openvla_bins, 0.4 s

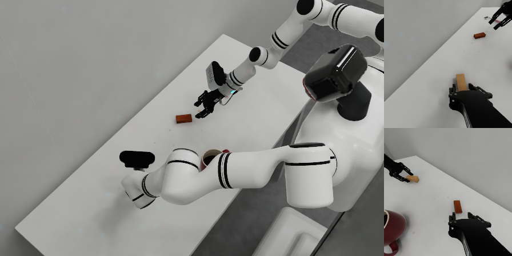R 25 -68 1471, -60 47 65, -8 -84 54, 46. L -172 184 1323, -13 9 99, 99 5 12, 47. Camera 1199, 0 -60 -80

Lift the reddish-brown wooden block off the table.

107 134 136 128 128 128 190 131 116 96 128 128 128 198
